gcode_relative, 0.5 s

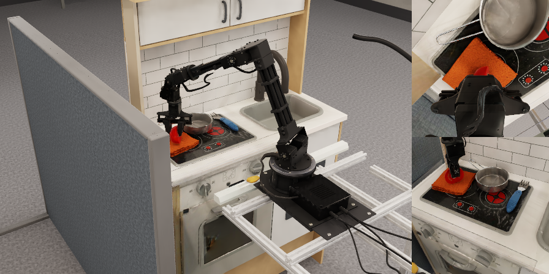R 340 142 44, 1 0 -100, -66 -75 -1, 24. Camera -784 746 755, 73 -46 -50, -53 -84 -1

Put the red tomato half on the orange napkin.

G91 G1 X0.0 Y-0.4 Z1.2 A-0.1 B0.2 C0.1 S55.7
